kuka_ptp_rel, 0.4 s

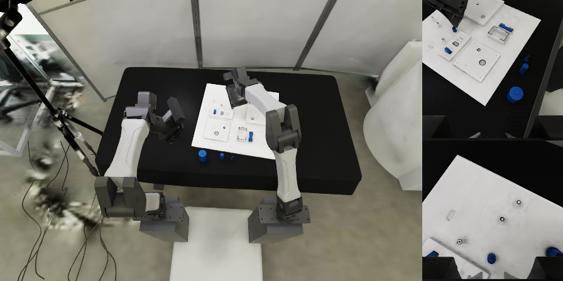R joints 20 130 106 -34 0 0, 498 -70 51, 50 18 -85, 34 -94 0, 28. L joints 0 75 65 -61 37 59, 259 178 168, 27 -61 -74, -91 -41 0, 30. Camera -175 28 955, 47 2 -88, 2 -100 -1

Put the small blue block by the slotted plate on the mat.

R: PTP_REL {A1 0.08, A2 3.23, A3 1.83, A4 1.29, A5 0.12, A6 -0.16}
R: GRIP(27.4)
L: GRIP(29.8)
